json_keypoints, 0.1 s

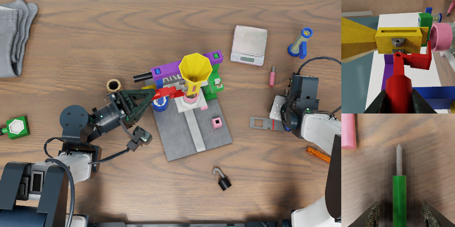R 354 -296 16, 47 -13 -87, -28 -96 0, 40. L 317 84 204, 50 -87 2, 4 0 -100, 22. Camera 22 38 925, 33 0 -95, 0 -100 0
{"right": {"points": [297.9, -279.5, 120.8, 362.8, -266.9, 16.2, 346.1, -324.3, 16.0]}, "left": {"points": [256.5, 187.3, 202.0, 317.5, 83.6, 183.4, 315.8, 83.4, 225.0]}}

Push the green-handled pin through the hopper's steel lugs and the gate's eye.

{"right": {"points": [302.5, -280.4, 119.7, 368.8, -267.5, 16.1, 352.2, -325.6, 15.8]}, "left": {"points": [256.5, 187.3, 201.8, 317.0, 83.5, 194.0, 316.2, 83.4, 214.0]}}
